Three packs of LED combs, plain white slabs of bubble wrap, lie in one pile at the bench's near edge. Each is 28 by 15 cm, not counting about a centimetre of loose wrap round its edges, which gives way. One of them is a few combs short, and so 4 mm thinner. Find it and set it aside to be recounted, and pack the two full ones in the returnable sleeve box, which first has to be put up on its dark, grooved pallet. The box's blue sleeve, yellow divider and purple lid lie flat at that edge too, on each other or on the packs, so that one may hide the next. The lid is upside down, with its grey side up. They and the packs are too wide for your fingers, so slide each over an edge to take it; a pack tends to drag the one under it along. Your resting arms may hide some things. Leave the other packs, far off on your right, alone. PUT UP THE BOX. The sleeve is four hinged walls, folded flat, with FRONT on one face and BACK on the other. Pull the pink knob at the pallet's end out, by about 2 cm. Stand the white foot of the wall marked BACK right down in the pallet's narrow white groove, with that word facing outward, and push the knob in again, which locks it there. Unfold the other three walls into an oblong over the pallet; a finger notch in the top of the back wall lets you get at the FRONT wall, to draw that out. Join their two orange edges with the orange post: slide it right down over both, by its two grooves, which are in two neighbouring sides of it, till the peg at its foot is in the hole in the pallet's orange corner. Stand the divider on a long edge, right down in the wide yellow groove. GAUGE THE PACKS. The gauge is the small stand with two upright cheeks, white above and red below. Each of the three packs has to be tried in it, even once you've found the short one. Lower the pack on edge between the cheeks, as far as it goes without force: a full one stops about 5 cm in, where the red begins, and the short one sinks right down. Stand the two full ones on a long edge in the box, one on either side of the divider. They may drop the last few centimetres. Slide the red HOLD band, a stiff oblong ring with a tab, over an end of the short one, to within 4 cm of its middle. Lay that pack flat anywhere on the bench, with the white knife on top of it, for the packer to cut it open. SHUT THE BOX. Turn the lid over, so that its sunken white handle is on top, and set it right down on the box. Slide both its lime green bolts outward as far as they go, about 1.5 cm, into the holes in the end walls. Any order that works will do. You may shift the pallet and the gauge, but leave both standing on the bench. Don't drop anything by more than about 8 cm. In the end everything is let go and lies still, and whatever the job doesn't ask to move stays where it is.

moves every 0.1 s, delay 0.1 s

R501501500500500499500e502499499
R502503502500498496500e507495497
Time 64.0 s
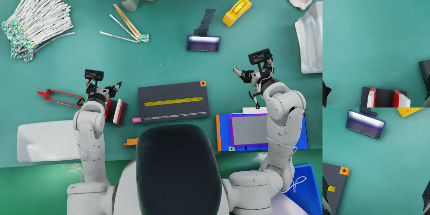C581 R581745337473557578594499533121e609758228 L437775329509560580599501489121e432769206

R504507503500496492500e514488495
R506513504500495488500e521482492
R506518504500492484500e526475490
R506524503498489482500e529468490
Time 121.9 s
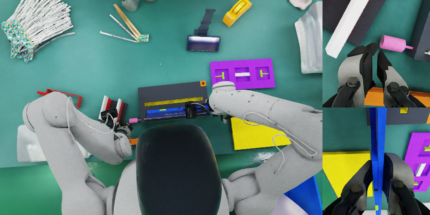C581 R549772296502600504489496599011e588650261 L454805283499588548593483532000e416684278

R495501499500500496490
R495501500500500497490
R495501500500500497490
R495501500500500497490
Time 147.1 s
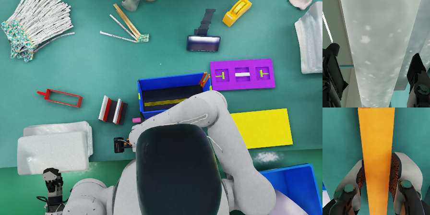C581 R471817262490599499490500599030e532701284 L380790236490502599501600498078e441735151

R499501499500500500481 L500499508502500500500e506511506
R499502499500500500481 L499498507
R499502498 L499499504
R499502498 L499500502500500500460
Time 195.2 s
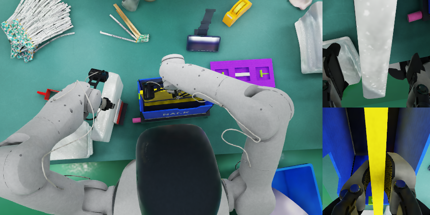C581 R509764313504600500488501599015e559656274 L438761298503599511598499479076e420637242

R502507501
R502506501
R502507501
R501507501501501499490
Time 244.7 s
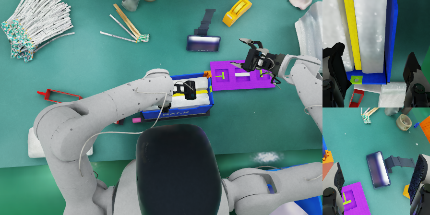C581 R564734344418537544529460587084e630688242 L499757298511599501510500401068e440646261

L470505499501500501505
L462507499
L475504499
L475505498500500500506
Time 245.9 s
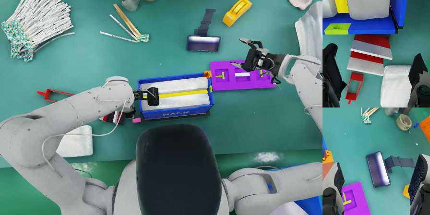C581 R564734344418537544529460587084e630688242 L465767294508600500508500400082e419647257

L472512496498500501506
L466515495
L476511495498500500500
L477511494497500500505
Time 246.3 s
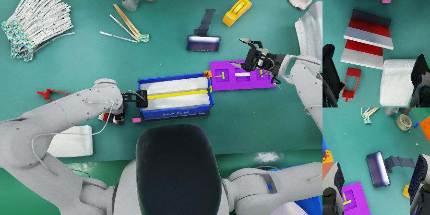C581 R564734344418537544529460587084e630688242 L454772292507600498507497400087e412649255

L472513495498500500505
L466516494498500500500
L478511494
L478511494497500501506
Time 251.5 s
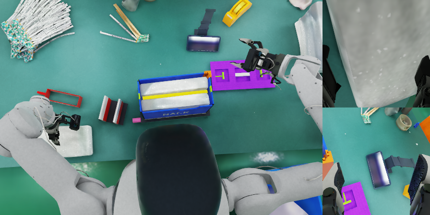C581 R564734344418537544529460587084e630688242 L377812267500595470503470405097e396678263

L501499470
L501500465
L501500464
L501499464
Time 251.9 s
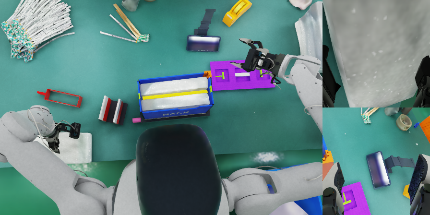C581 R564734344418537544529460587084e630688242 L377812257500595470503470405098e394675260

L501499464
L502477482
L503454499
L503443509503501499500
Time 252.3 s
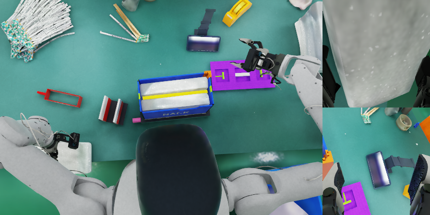C581 R564734344418537544529460587084e630688242 L378803249501595468504468405098e394666254

L504442503506501498500
L504443494507499498500
L502443491508498498500
L501444485510498498500
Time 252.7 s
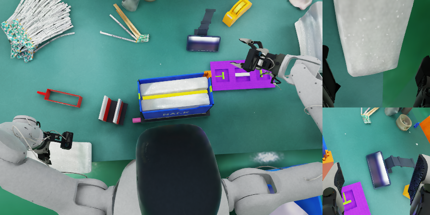C581 R564734344418537544529460587084e630688242 L379781248504597476503476403098e404647242

L499446482512498499500
L499448476515497499500
L499450474517496498500
L501458472519496498500e538479444
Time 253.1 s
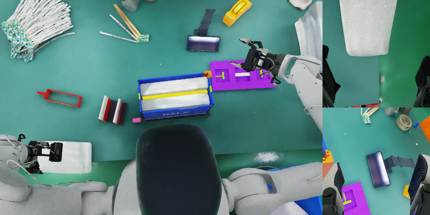C581 R564734344418537544529460587084e630688242 L379759239506600496504496400098e417633222

L501465472520497499500e535487447
L503474470519497499500
L503480473519498499500
L504487475519498499495
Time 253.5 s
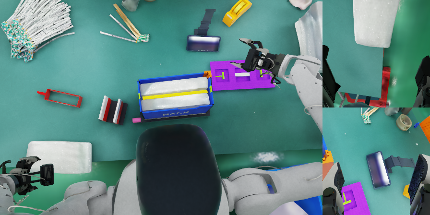C581 R564734344418537544529460587084e630688242 L380748229506597524505524403098e429629201

L503492476519498499495
L503499477520498499500
L501503477520498500500
L501511478520497499500
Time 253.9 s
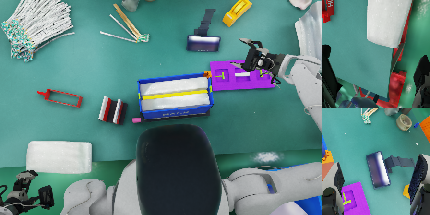C581 R564734344418537544529460587084e630688242 L381746219505587550505549413094e432634183

L501518479519497499500
L502526482519498499500
L501531485519497499500
L501522491512498499500e483526475
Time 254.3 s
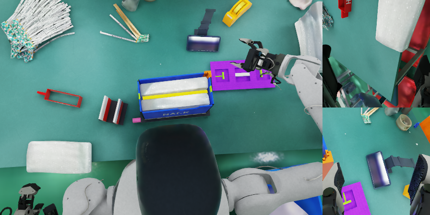C581 R564734344418537544529460587084e630688242 L382755212504570571506571430094e427645167

L500524495510498499500e483527480
L499531495511499499500
L500534495513499499500
L499534499512499500500
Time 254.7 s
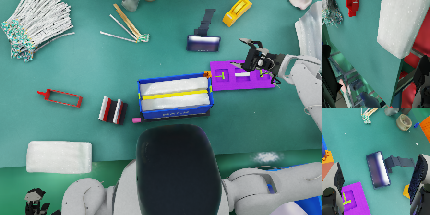C581 R564734344418537544529460587084e630688242 L382764210503561580507579439094e422658157

L499536502511499500500e497556471
L499537504511499499500e502560473
L497523503508499500500
L497523505507499500500
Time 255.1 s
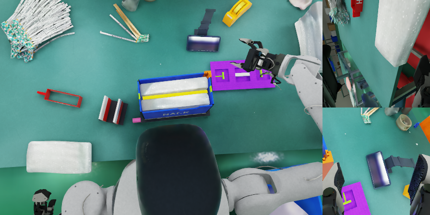C581 R564734344418537544529460587084e630688242 L382779210502548588507588452094e420681147

L497530507508500501500e504550489
L498536509509500501500e508562489
L496522507507498501500
L496522508506499501500
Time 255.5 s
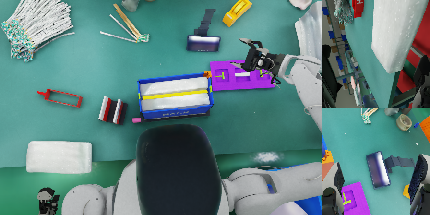C581 R564734344418537544529460587084e630688242 L381789211501540592505592460094e421696144

L496529509507499502500
L496533512508499501500e511558504
L498523509506500500500e516547504
L495517509505498501500
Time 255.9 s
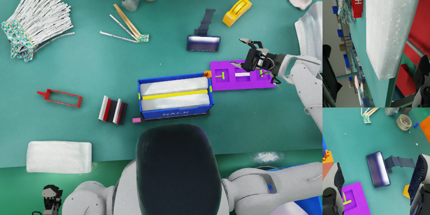C581 R564734344418537544529460587084e630688242 L380801214500531595503595469094e423714145

L496517508504498502500
L499517507504499501500e510530508
L500514505503499500500e513528507
L497510505503498501500
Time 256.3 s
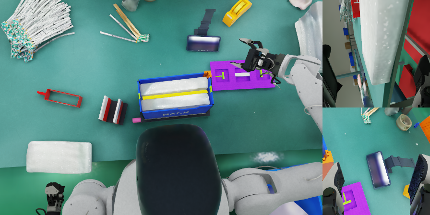C581 R564734344418537544529460587084e630688242 L379807216499527596502596473094e426725147

L498507505
L499507504502499500500
L500507504e511519507
L499507504502499500500e514521508
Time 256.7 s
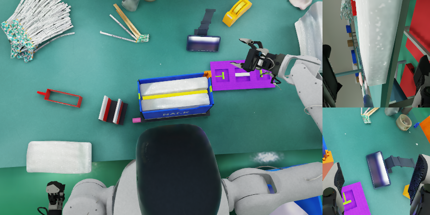C581 R564734344418537544529460587084e630688242 L379810217498525597502597475094e428730149

L496505504503498502500
L498503503
L499501502
Le504505502
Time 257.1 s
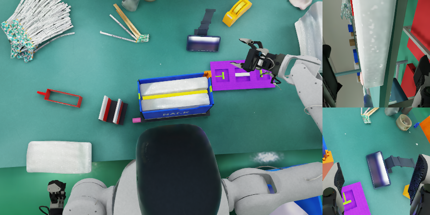C581 R564734344418537544529460587084e630688242 L379812218497524597501597476094e431736152

Le504505502
hold
hold
hold
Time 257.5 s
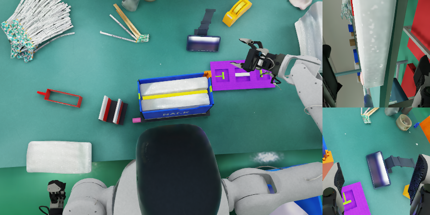C581 R564734344418537544529460587084e630688242 L378812218497523597501597477094e431738153

L498501511506501499490
L497503522512502499490
L497503519509502500494
L497503516507502500493
L497502515508502500493
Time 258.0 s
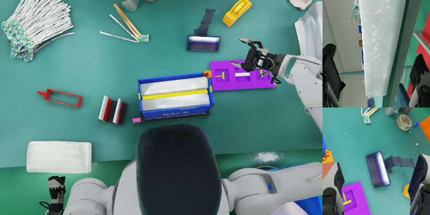C581 R564734344418537544529460587084e630688242 L377813225499511599500599489082e427744159

L497502517508502500495
L498502512505501500500
L499501510
L500500509502500500500
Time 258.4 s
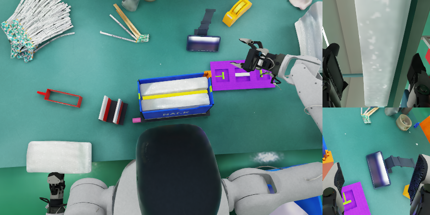C581 R564734344418537544529460587084e630688242 L376814230500503600500600497078e425749164

L501499509
L501500509
L500500508501501500500
L501499508
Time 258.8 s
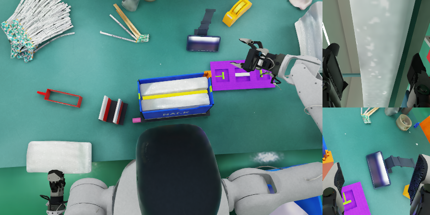C581 R564734344418537544529460587084e630688242 L376814233501501600500600499078e425750165

L500500505501501500460
L501500504500501500460
L501500503500500500460
L501499501501500500479
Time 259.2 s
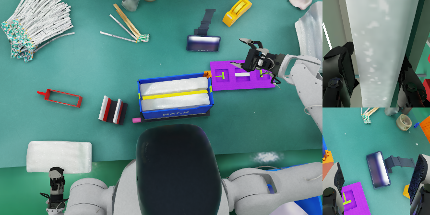C581 R564734344418537544529460587084e630688242 L376814234501501600500600499046e424751166

L500498500501500500481
L499498501501500500481
L499498502501500500481
L499498502
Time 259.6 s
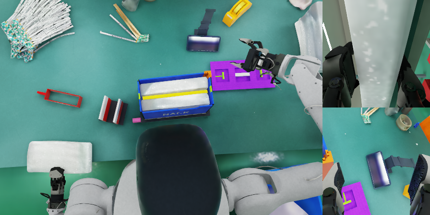C581 R564734344418537544529460587084e630688242 L376814234502501600500600499044e424750166

hold
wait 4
L500485500
L500470500
L500460495497500497490
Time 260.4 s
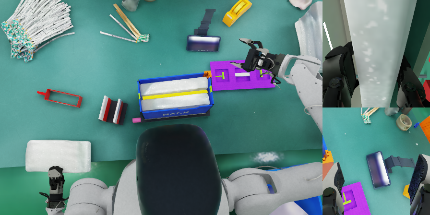C581 R564734344418537544529460587084e630688242 L376808235501500600501600500044e426746162

L500457492495500494490
L497453493493499490490
L495451495491498486490
L494454501490496486490
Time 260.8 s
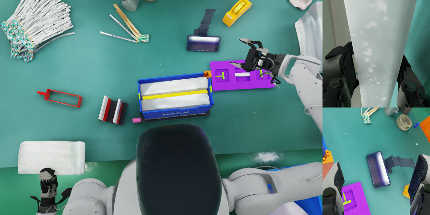C581 R564734344418537544529460587084e630688242 L374790234499509600518598492044e429731150

L494459506490495486490
L495463510490495486490
L494465511490495486490
L495468513489495487490
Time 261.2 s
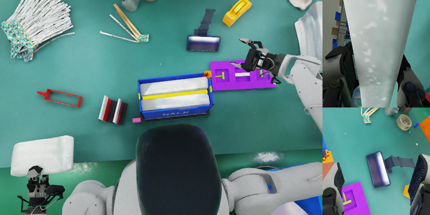C581 R564734344418537544529460587084e630688242 L370775237494523597542589481044e430714143

L495470514489495487490
L498471514489496488490
L499472514488496489490e489461501
L502473515486497489490e488459503
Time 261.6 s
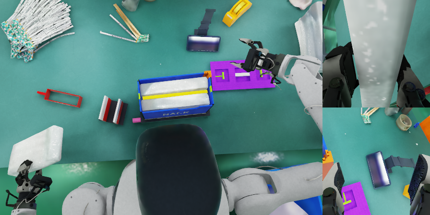C581 R564734344418537544529460587084e630688242 L368764243492539592561574473044e427700142

L505475515485498489490
L508474515485498490490
L510473515485499491490
L514472517484500492490
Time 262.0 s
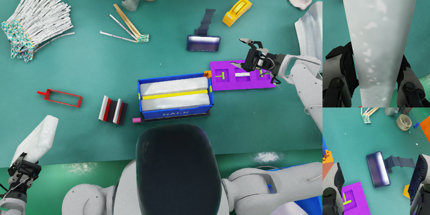C581 R564734344418537544529460587084e630688242 L370755248497557582574557463043e423687144

L516473519482500494490
L520474522482501495490e480443530
L523475524481502496490e481436540
L523483523482501497490
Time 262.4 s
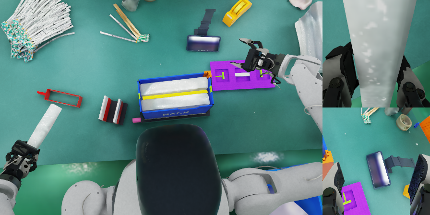C581 R564734344418537544529460587084e630688242 L379743258506576564581534452043e415667155

L522488524484500499490
L519491521486499499490
L520495522487498499490
L520498523488497500490
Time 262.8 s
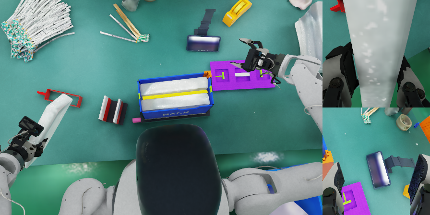C581 R564734344418537544529460587084e630688242 L388739268509587548584520449043e411649172

L521498523488497500490e503467551
L522501523488495500490e506469553
L521505522487494501490
L523507521488495500490
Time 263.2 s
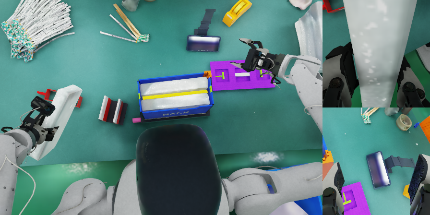C581 R564734344418537544529460587084e630688242 L397739276509593536587510452043e411639188

L524508520489494501490
L525510518489494502490
L526511517489494502490
L515506512494496501490
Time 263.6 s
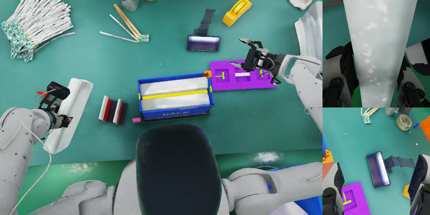C581 R564734344418537544529460587084e630688242 L408743284507597521592502461043e413633207

L516507511495497502490
L522510513493494502490
L529512515491494502490
L518508510494497502490
